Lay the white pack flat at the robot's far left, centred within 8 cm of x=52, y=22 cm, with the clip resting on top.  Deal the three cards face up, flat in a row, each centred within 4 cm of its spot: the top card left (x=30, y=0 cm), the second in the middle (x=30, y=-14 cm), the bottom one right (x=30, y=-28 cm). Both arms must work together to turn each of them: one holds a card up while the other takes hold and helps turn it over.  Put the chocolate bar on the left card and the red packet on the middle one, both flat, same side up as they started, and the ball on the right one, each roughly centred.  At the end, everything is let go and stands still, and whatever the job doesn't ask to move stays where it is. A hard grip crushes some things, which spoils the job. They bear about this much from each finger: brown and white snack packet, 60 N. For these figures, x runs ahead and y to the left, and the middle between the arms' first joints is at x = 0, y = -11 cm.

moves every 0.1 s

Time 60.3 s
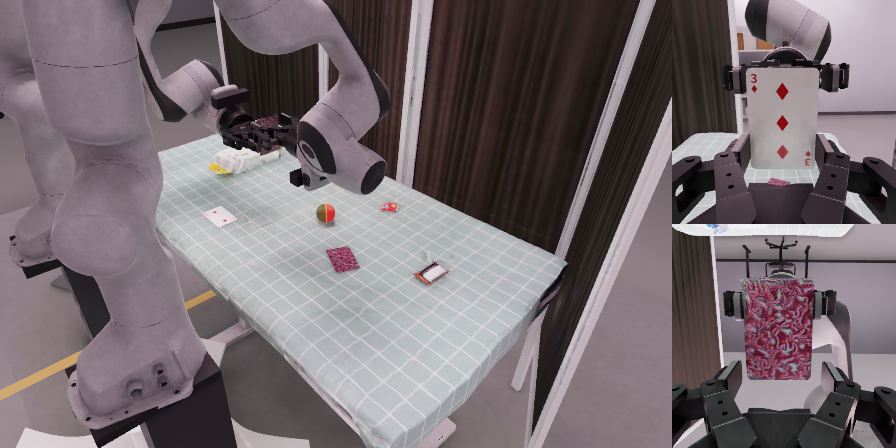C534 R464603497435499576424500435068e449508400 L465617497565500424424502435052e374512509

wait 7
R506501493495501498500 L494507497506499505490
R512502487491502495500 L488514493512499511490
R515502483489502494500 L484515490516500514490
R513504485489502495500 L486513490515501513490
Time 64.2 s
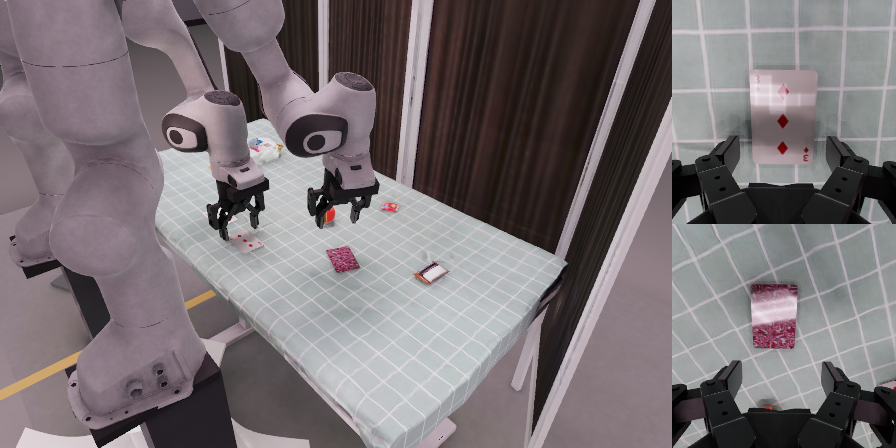C534 R503650463492599515405497469068e445508401 L444669482500600500424500435074e382512490

R509520496489502494500 L501484501
R507520498489502494500 L501470501498500499500
R505518500492502496500 L499461506494500495500
R504516500496501497500 L497464508489501490500
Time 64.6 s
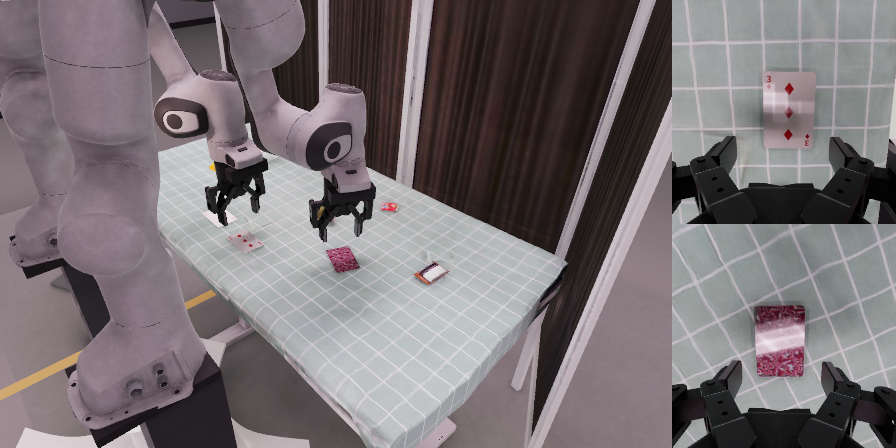C534 R505658462499600502404500472068e454511403 L445658483504600496424500435077e371507485

R503512500 L496470510487501489500
R502510501 L498467512487500488500e459493478
R501505502 L500475507491500491500e470495485
R501502502 L499480507492501493500
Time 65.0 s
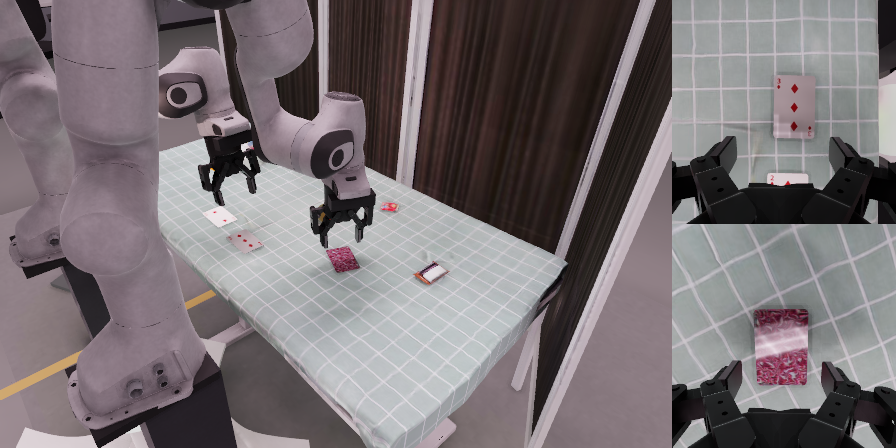C534 R505661462500600501404500472068e457512404 L444648487516597482424501435077e358505479

L499486507493501495500
L500483510493500494500
L500488504496500496500
L499493502497500497500
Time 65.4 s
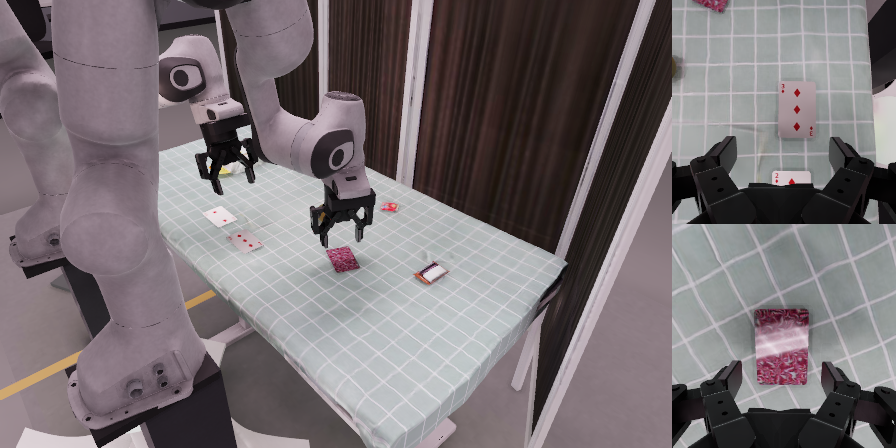C534 R505661462500600501404501472068e457512404 L444643490522594474424500435077e352504477

L500493503497500497500
L500491505497500497500
L499492503498501498500
L499494503498501498500
